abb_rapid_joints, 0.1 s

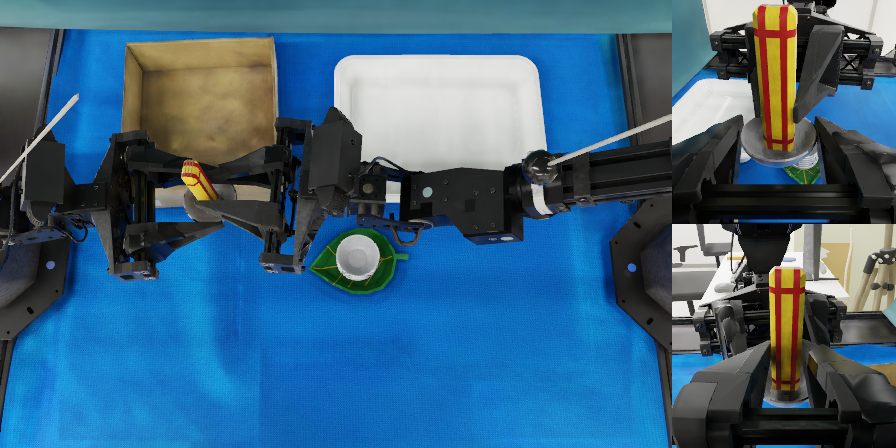R joints -3 18 18 0 -33 1, 31 133 231, 6 100 -3, 100 -6 -1, 20. L joints 6 -24 75 0 -51 0, 32 138 209, 11 -99 0, -99 -11 0, 53. Camera -167 5 798, 28 0 -96, 2 -100 0
T_ROB_R: MoveAbsJ [-3.0,17.8,17.6,-0.2,-33.0,0.8], vmax, fine, tool0;
T_ROB_R: g_MoveTo 20.5;
T_ROB_L: MoveAbsJ [5.6,-24.2,75.1,-0.3,-51.1,0.2], vmax, fine, tool0;
T_ROB_L: g_MoveTo 53.1;

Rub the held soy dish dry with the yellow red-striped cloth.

T_ROB_R: MoveAbsJ [-3.1,17.0,19.1,-0.3,-33.7,0.9], vmax, fine, tool0;
T_ROB_R: g_MoveTo 0.0;
T_ROB_L: g_MoveTo 12.6;
